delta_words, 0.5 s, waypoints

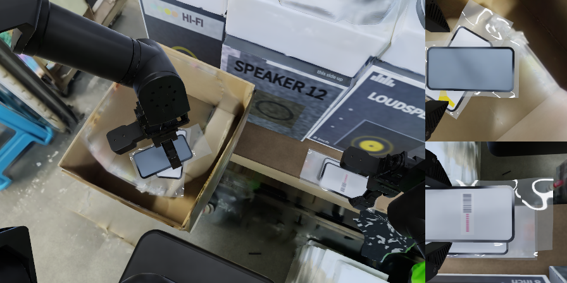R 411 838 161, -1 100 1, 41 -1 91, 78. L -119 768 259, 1 100 -1, -41 1 91, 94. Camera 913, 0 94 34, 100 0 0

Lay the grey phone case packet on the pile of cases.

R right 6 down 5 near 1 tipaway 0 close 16 L left 2 down 7 away 3 tipaway 0 close 1
